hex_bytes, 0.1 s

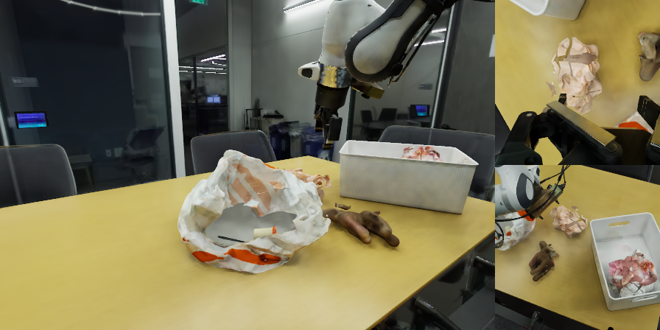R 208 127 742, -1 92 38, 4 38 -92, 84. Camera 351, 0 26 97, 100 0 0

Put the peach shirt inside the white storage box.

7F48118B185081A82F014
